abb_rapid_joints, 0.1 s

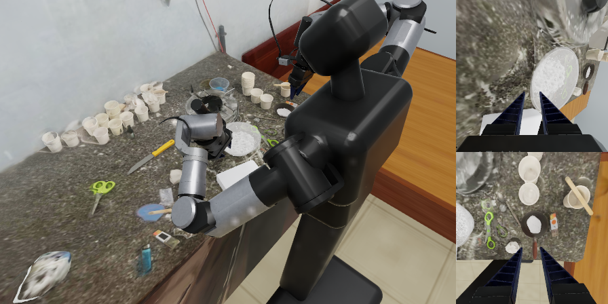R joints -67 -102 58 -129 -97 70 -42, 303 -301 122, 19 7 -98, 0 -100 -7, 39. L joints -37 44 -24 -116 69 85 35, 348 59 50, 14 -51 -85, 0 -86 51, 34. Camera -182 639 904, 45 -50 -74, -74 -67 0
T_ROB_R: MoveAbsJ [-67.4,-102.5,57.8,-128.7,-97.0,69.5,-41.9], vmax, fine, tool0;
T_ROB_R: g_MoveTo 39.0;
T_ROB_L: MoveAbsJ [-37.1,43.7,-24.0,-116.1,69.3,85.1,34.7], vmax, fine, tool0;
T_ROB_L: g_MoveTo 34.0;

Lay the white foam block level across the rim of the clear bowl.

T_ROB_R: g_MoveTo 39.8;
T_ROB_L: MoveAbsJ [-37.1,44.6,-23.2,-117.1,70.3,85.5,34.4], vmax, fine, tool0;
T_ROB_L: g_MoveTo 34.2;
